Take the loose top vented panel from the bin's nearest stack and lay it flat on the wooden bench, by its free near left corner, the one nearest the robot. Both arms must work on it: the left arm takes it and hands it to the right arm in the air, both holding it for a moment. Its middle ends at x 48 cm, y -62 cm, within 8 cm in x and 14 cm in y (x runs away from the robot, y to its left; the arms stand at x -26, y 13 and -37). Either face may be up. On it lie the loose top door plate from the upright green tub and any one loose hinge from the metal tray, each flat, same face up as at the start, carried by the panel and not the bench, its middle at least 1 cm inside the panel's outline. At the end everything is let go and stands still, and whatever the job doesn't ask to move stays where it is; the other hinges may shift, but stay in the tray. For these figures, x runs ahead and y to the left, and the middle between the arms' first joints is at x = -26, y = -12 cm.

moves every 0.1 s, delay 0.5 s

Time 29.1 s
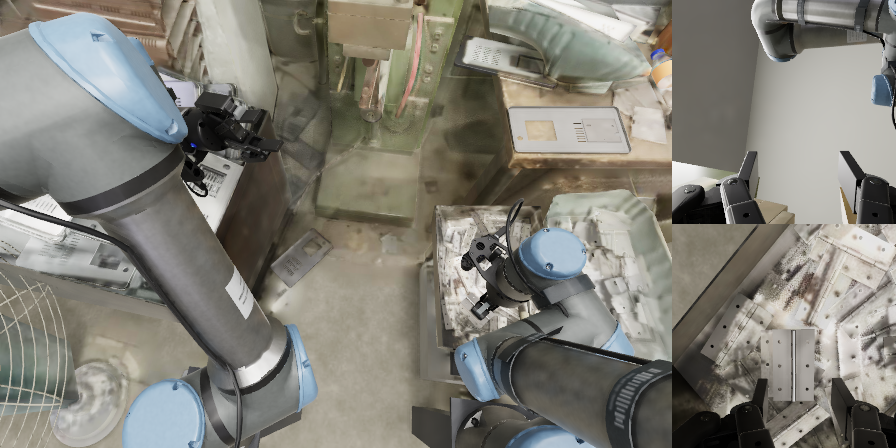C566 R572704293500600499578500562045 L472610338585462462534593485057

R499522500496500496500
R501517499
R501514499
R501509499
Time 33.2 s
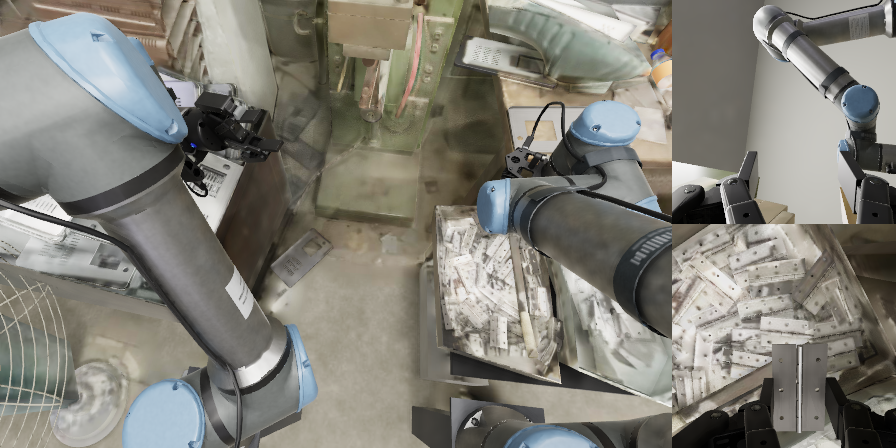C566 R596686334504600497553501585037 L472610338585462462534593485057

R537490561500484502490
R537490560500484501490
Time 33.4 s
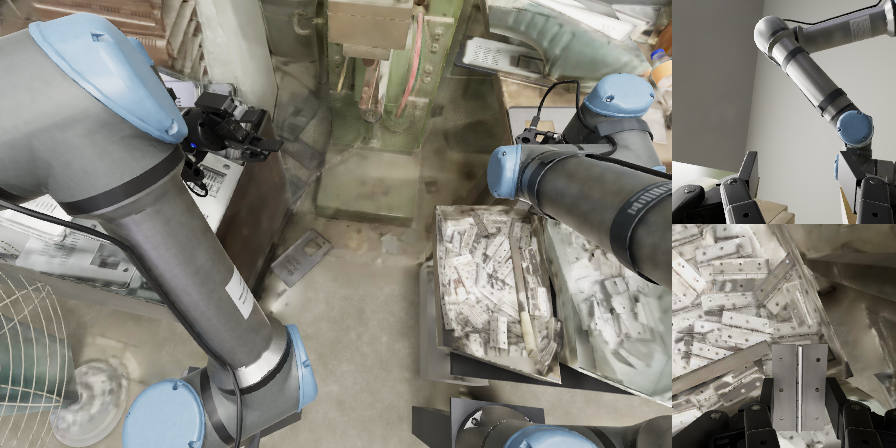C566 R603684345504600497544501590037 L472610338585462462534593485057

R537490559501485501490
R532495552501487501490
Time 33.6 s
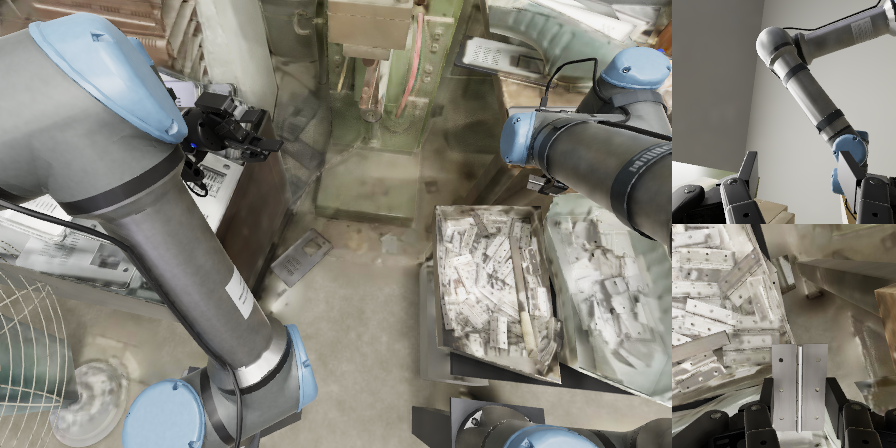C566 R610682356502600498535501594037 L472610338585462462534593485057

R529499546500490502490
R519506532500495501490
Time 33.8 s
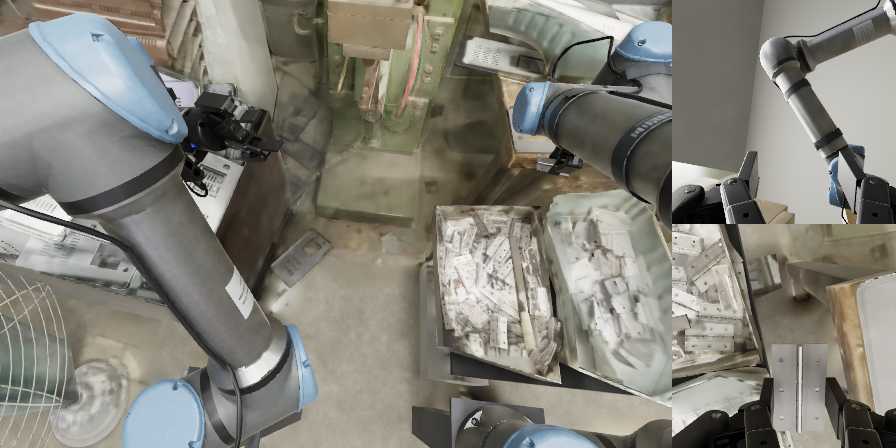C566 R616680368501600499525501597037 L472610338585462462534593485057

R515508524
R507508510
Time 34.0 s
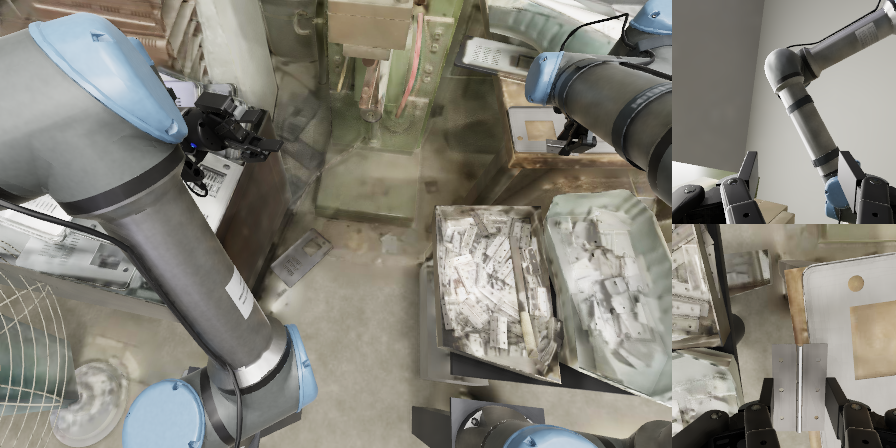C566 R623678379501600499515501599037 L472610338585462462534593485057

R505503505
hold
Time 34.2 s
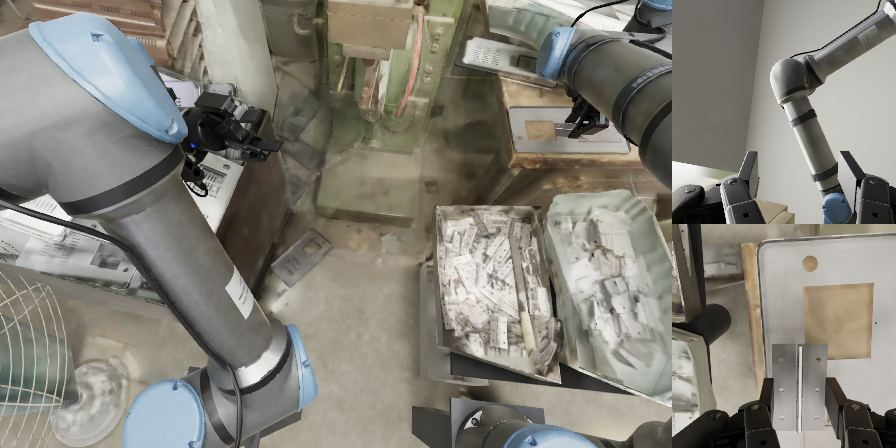C566 R629677388500600500507500600037 L472610338585462462534593485057

hold
hold
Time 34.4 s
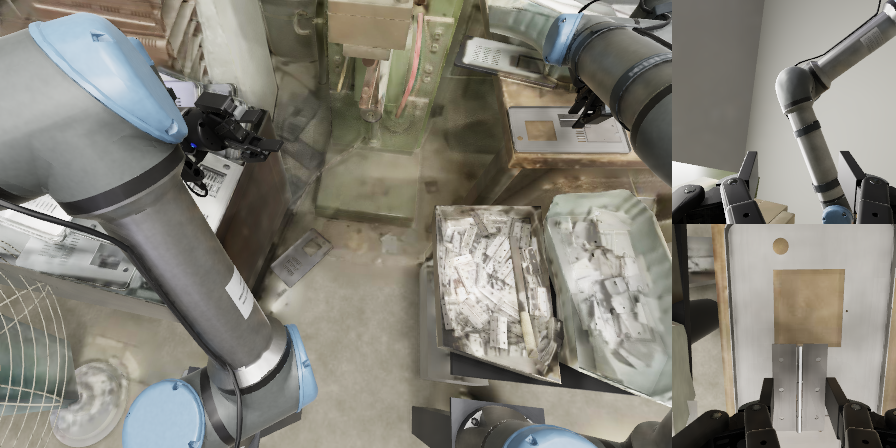C566 R632678394499600500504500600037 L472610338585462462534593485057

hold
R500510500
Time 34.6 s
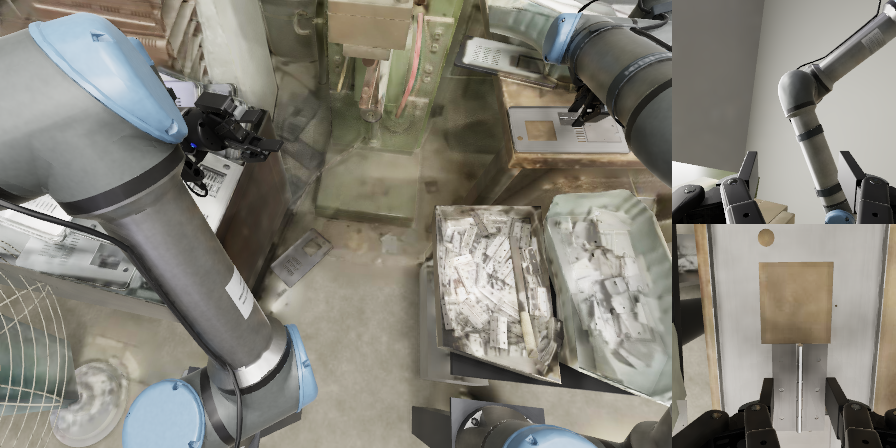C566 R633679396499600500504500600037 L472610338585462462534593485057

R500519500499500499490
R500523501
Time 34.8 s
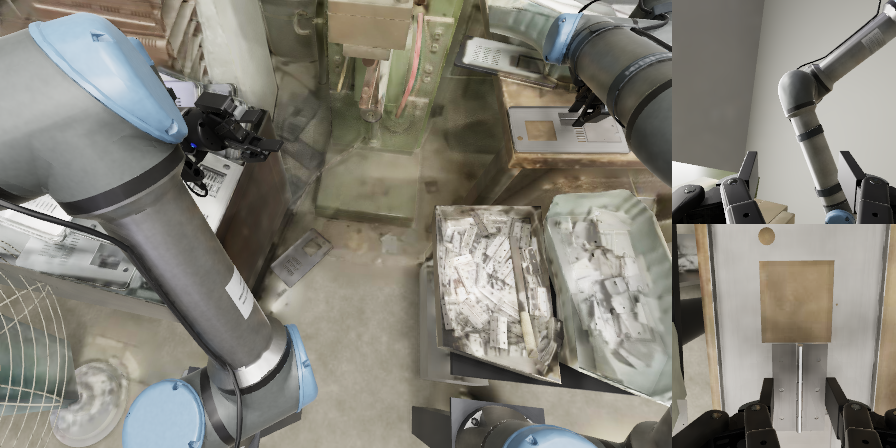C566 R633679396499600500504500600037 L472610338585462462534593485057

R499520501
R499515501
R499511500
R499505501500500500514
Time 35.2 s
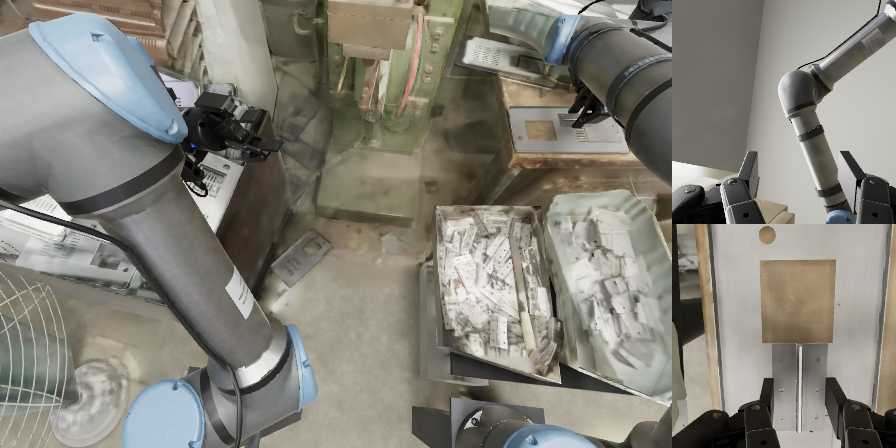C566 R633681396499600500504500600037 L472610338585462462534593485057

R499502501500500500507
R499500501500500500507
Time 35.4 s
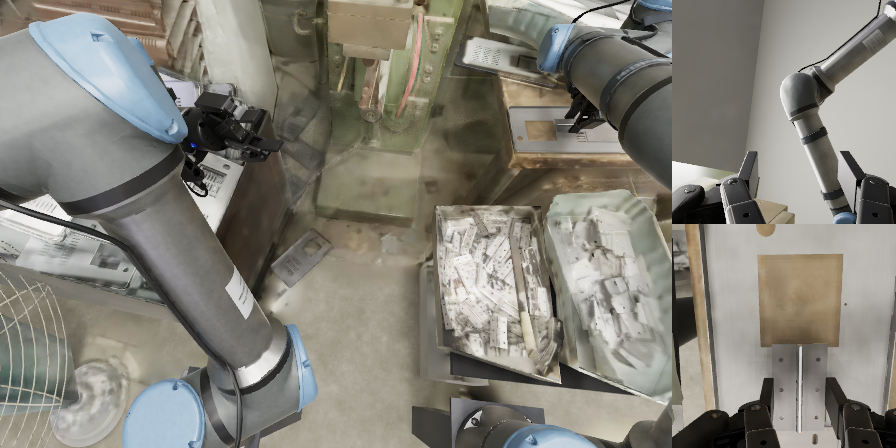C566 R634685396500600499504501600037 L472610338585462462534593485057

hold
hold
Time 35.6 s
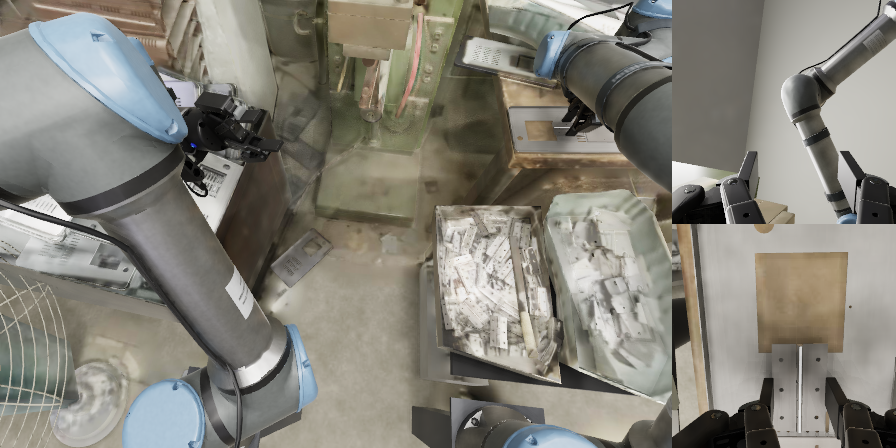C566 R634688396500600499504501600037 L472610338585462462534593485057

hold
hold
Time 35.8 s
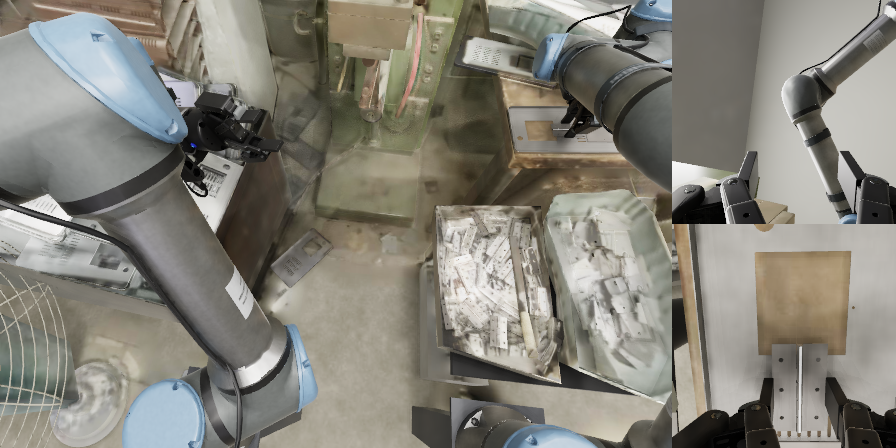C566 R634689396500600499504501600039 L472610338585462462534593485057

hold
R500490500
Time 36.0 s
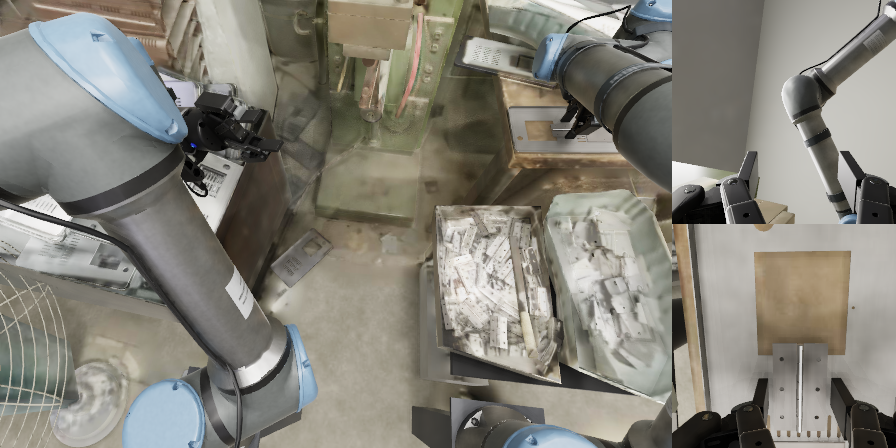C566 R634689396500600499504501600044 L472610338585462462534593485057

R500481500
R501465500500500500540
R502455499501500500540
R506443495501500500540
R509439490501500500530
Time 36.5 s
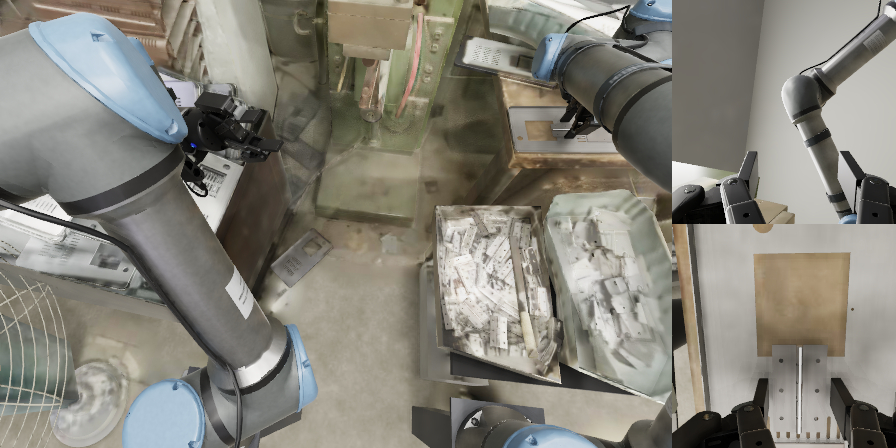C566 R633689396500600499504501600044 L472610338585462462534593485057

R510440489500500500519
R510445489500500500506
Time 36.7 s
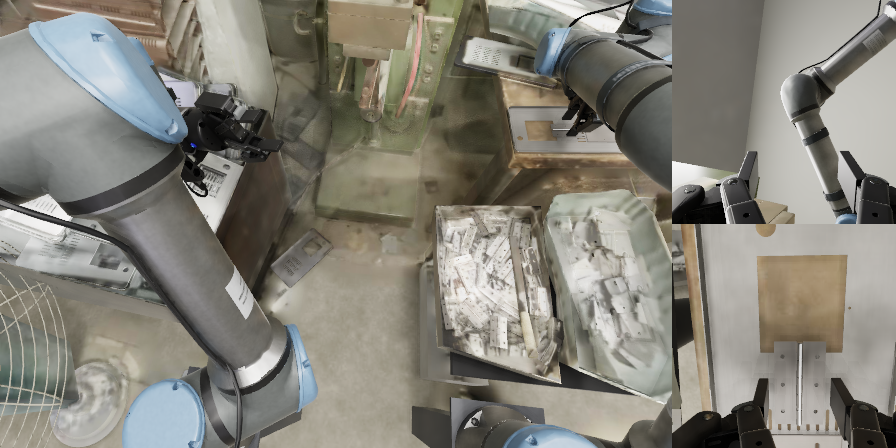C566 R633685396500600499504501600044 L472610338585462462534593485057

R508459492
R506470493
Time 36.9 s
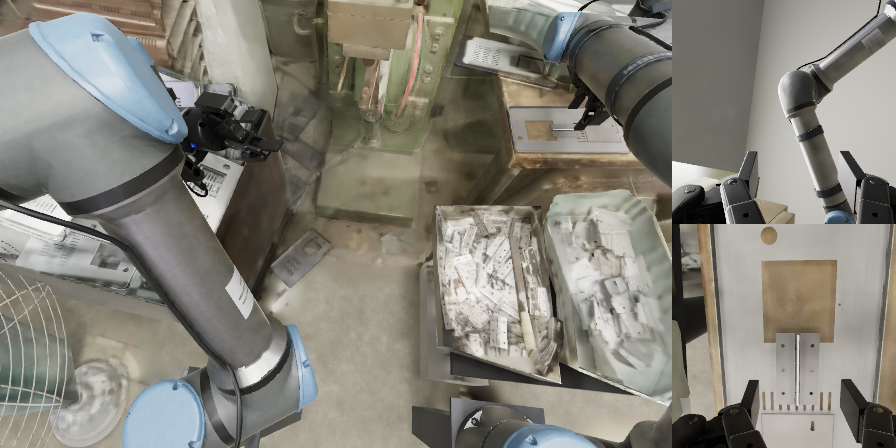C566 R633677396500600499504501600063 L472610338585462462534593485057

R503486497
R502493498
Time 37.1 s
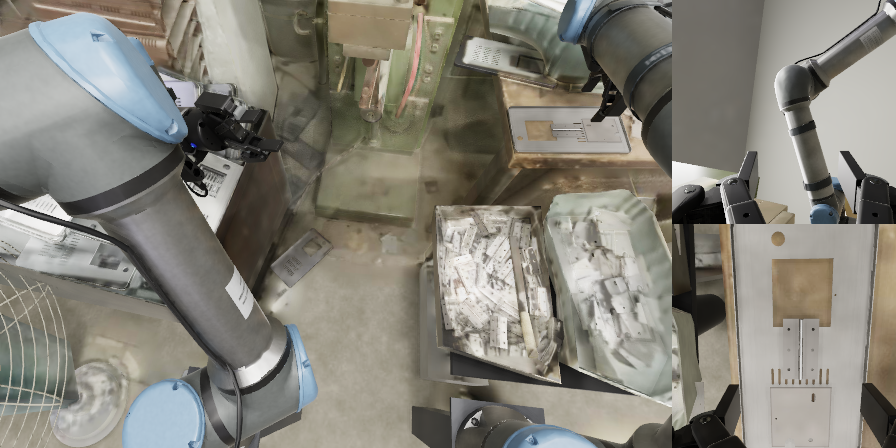C566 R635666394500600499504501600084 L472610338585462462534593485057

R501498500
hold
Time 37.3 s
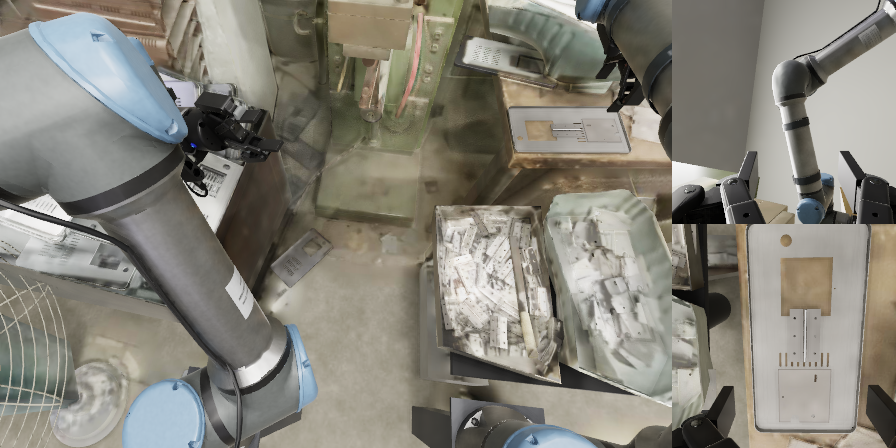C566 R637657392500600499504501600087 L472610338585462462534593485057

hold
hold
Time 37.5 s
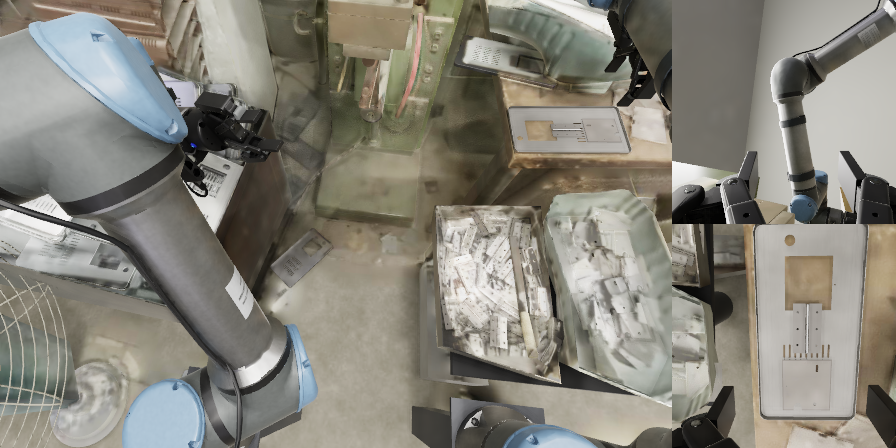C566 R637652391500600499504501600087 L472610338585462462534593485057

hold
hold
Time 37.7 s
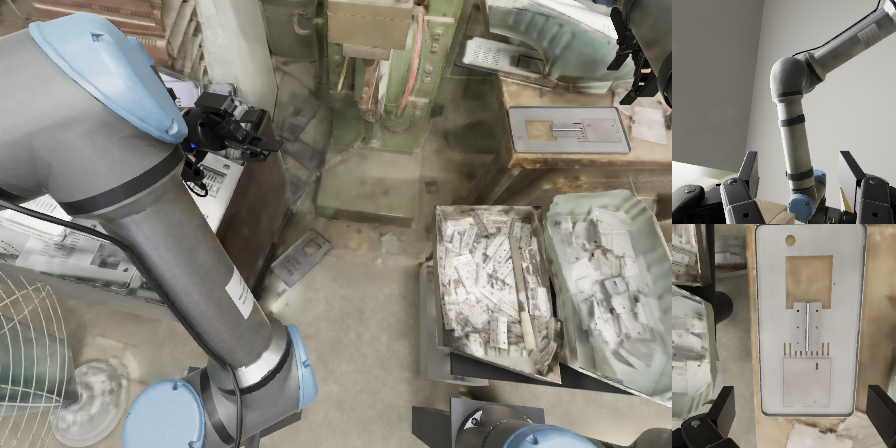C566 R637652391500600499504501600087 L472610338585462462534593485057

hold
hold
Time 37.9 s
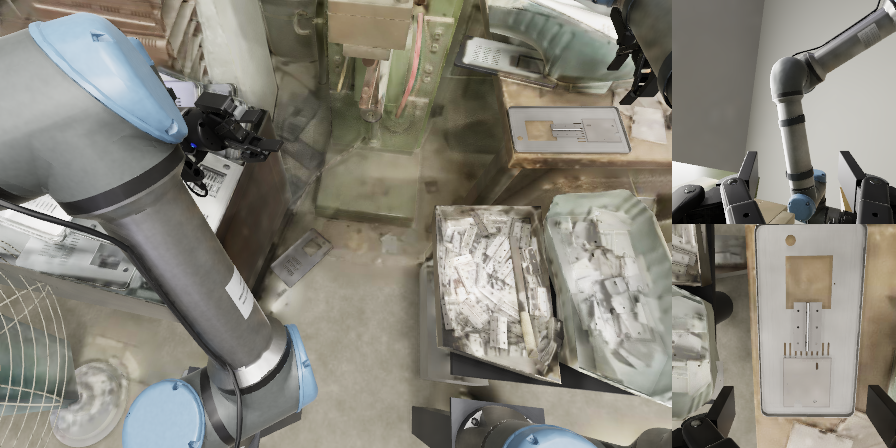C566 R637652391500600499504501600087 L472610338585462462534593485057

hold
hold
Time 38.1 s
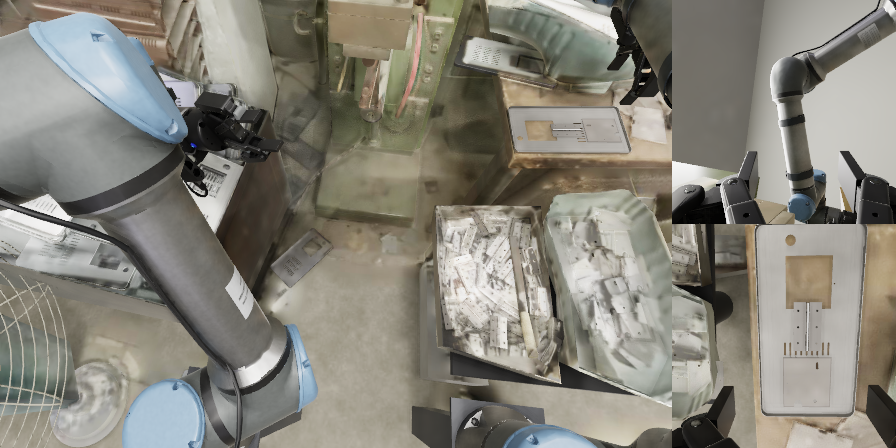C566 R638651391500600499504501600087 L472610338585462462534593485057

hold
hold
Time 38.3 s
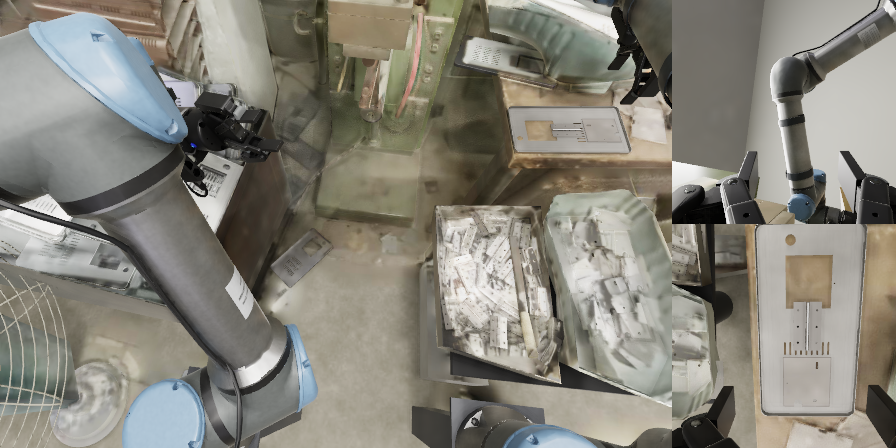C566 R638651391500600499504501600087 L472610338585462462534593485057

hold
hold
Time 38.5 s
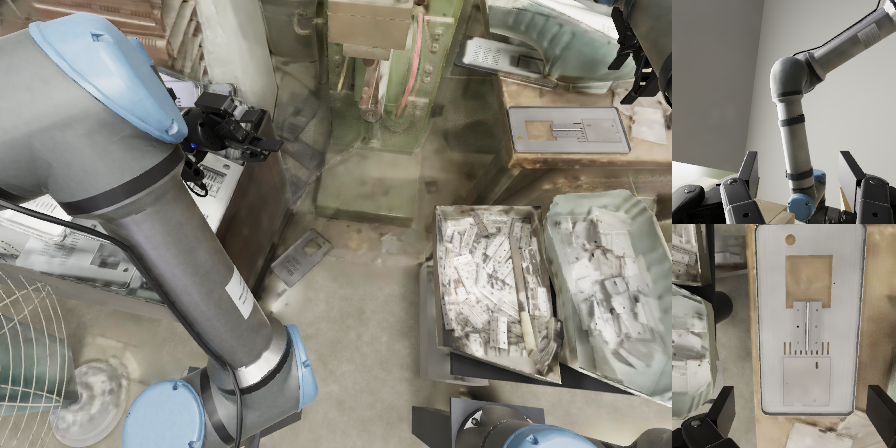C566 R638651391500600499504501600087 L472610338585462462534593485057

hold
hold
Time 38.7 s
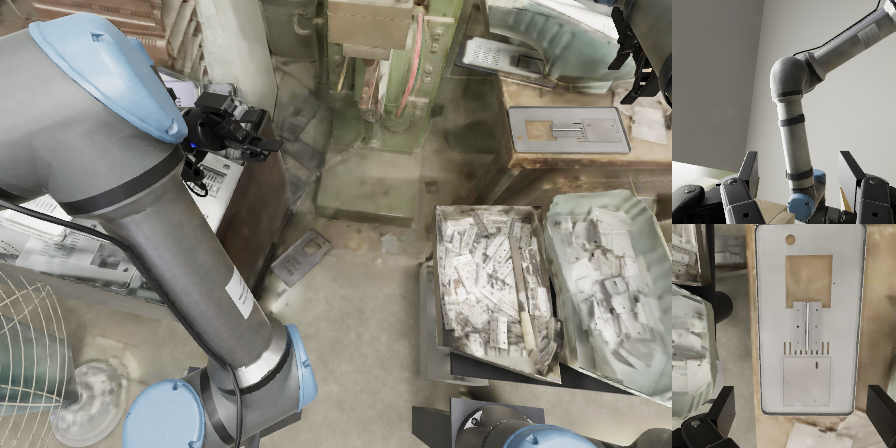C566 R638651391500600499504501600087 L472610338585462462534593485057

done
